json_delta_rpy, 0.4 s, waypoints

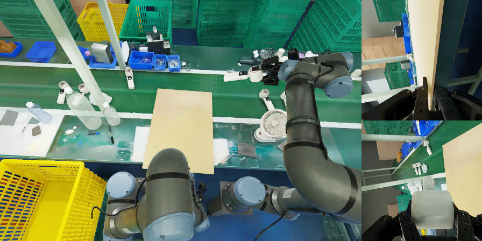R 449 -289 456, 20 88 -43, -15 -41 -90, 55. L 140 33 18, 90 39 -18, -20 1 -98, 9. Camera -156 34 1023, 52 0 -85, 4 -100 3

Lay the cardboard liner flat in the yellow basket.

{"right": {"position": {"x": 0.0, "y": -0.3, "z": 0.0}, "grip": 0.16}, "left": {"position": {"x": 0.0, "y": 0.2, "z": 11.6}, "rotation": {"roll": 0.2, "pitch": -0.1, "yaw": 0.0}, "grip": 0.00}}
